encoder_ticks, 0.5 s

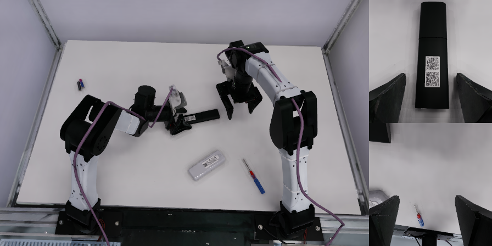R joints 20 128 115 -78 -2 -1, 371 -170 82, -2 3 -100, 35 -94 -4, 76. L joints -24 119 53 39 48 20, 376 14 20, 25 -91 -32, -96 -26 1, 68. Camera -163 6 945, 49 1 -87, 2 -100 0
2271,3503,3359,1160,2025,2037,76,1770,3408,2651,2490,2589,2279,68

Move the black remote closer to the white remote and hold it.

2271,3503,3359,1160,2025,2037,76,1772,3414,2650,2493,2599,2286,25
